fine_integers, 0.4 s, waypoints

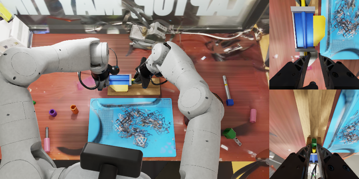R 516 32 74, -8 49 -87, -98 -18 -1, 14. L 466 164 96, 0 -1 -100, -98 -18 0, 29. Camera 0 -62 1121, 41 7 -91, 17 -98 0
51645,3183,7406,-21202,17547,5513,1389,46642,16380,9637,24115,-20003,112,2878

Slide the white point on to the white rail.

51646,3182,7406,-21196,17549,5535,0,46086,16251,10095,26286,-21665,4595,2856
